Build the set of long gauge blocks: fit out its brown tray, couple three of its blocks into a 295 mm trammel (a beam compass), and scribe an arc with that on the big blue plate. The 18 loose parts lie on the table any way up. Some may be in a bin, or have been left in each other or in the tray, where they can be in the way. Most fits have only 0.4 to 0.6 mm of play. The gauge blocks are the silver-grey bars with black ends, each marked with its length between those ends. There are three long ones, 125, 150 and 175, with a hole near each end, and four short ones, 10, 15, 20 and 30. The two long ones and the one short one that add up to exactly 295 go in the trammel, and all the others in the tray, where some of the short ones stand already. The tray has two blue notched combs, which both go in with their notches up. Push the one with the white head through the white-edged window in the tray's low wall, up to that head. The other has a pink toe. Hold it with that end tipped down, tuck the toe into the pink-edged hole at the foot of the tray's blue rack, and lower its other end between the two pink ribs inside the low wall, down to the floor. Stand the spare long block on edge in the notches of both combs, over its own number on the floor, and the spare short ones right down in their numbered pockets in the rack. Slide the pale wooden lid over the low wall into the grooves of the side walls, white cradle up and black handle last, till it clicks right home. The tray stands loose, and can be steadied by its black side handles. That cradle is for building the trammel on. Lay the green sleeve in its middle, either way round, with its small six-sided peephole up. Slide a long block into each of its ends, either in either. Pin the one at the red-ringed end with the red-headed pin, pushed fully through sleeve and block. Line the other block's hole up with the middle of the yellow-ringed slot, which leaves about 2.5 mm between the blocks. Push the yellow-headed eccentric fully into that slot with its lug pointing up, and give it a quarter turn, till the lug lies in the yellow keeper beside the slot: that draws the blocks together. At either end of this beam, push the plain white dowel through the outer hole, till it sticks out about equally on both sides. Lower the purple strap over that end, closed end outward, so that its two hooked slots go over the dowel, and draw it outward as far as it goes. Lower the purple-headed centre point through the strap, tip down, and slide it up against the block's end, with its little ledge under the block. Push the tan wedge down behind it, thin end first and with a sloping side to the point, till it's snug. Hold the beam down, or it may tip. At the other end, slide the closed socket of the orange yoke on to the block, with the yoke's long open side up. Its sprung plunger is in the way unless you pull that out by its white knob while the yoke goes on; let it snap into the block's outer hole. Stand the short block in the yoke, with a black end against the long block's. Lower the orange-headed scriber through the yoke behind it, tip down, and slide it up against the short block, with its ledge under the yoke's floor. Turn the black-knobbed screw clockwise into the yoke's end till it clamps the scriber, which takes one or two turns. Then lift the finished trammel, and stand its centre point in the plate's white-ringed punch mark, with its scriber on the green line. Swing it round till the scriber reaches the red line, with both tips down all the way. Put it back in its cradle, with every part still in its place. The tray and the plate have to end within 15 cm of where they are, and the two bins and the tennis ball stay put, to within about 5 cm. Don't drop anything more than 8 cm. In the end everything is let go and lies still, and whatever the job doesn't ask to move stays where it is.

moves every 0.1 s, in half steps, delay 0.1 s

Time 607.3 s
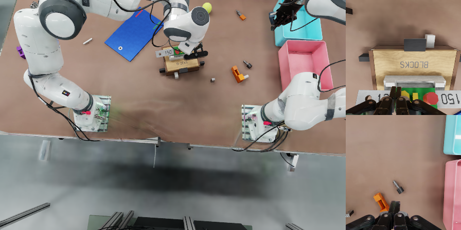C577 R633690401500600500600500495001e697613301 L529722389498598521402503480001e419614356

L470522504492506504498
L470522502492506504498
L470522502492506504498
L470524500492506504498
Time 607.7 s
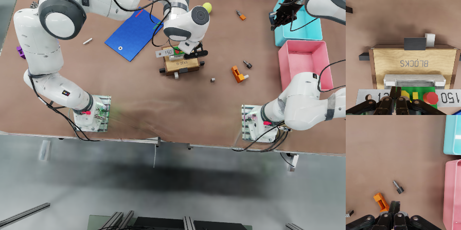C577 R633690401500600500600500495001e697613301 L529721390498598521402503480001e419614356

L470524500492504504498
L472524498492504504498
L472524498492504504498
L472526498492506504498
L472526496492506504498
R474510504494488506536 L472526496492506506498
